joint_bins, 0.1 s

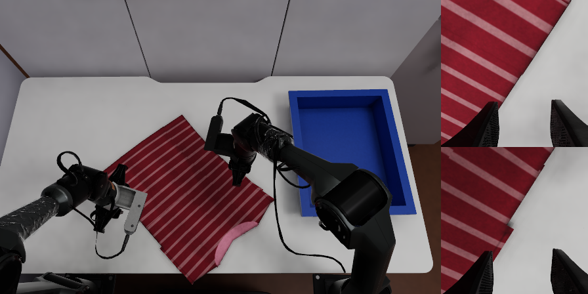R joints 37 115 -78 -4 51 -39, 324 -66 86, 7 5 -100, 97 -22 6, 35. L joints -16 86 -34 1 38 89, 212 238 78, 5 -4 -100, -96 26 -5, 34. Camera 11 -16 951, 38 0 -93, 0 -100 0

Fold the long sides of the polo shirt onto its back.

129 135 118 128 134 142 90 122 129 129 129 128 136 89
